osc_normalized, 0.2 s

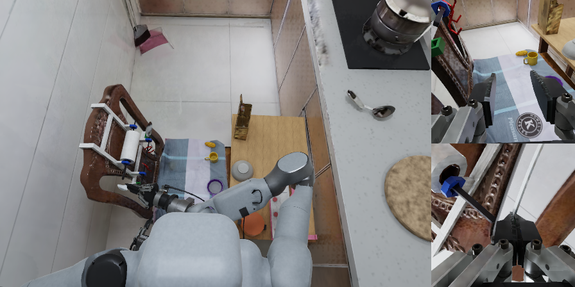R 274 292 458, 33 94 -9, -77 21 -60, 4. L 181 195 329, 91 -19 -37, -20 -98 0, 34. Camera 28 -34 1420, 41 2 -91, 5 -100 1

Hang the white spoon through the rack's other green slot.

[0.029, 0.028, -0.080, -0.052, 0.054, -0.036, 1.00, 0.000, 0.000, 0.000, 0.000, 0.000, 0.000, 0.32]
